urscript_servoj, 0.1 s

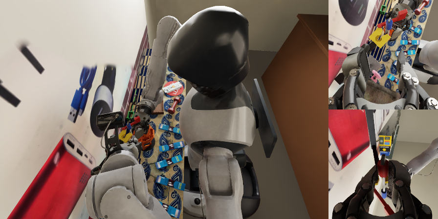R joints -127 72 116 -127 -163 3 56, 328 81 409, 22 98 1, -98 22 1, 17. L joints 102 13 -149 -116 -43 -27 -69, 315 166 552, 25 -69 -68, -95 -32 -1, 43. Camera 168 380 1055, 5 -57 -82, -100 -9 0
servoj([-2.2236, 1.2542, 2.0317, -2.2232, -2.8403, 0.0506, 0.9810]) # right
rq_move(219) # right
servoj([1.7844, 0.2276, -2.5974, -2.0265, -0.7487, -0.4746, -1.2126]) # left
rq_move(164) # left

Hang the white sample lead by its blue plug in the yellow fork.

servoj([-2.2060, 1.3007, 2.0092, -2.2038, -2.8257, 0.0728, 1.0076]) # right
rq_move(255) # right
rq_move(161) # left
